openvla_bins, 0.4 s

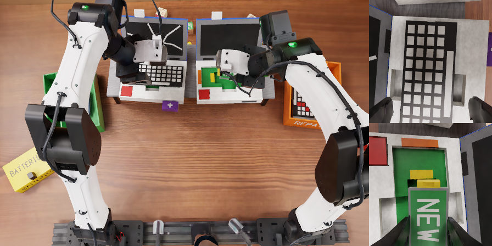R 133 -136 833, -46 1 89, 6 -100 4, 33. L -98 -143 824, 47 24 85, -2 96 -26, 71. Camera 902, -2 -31 -95

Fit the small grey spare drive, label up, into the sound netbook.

128 129 128 128 128 128 0 128 129 128 128 128 128 195
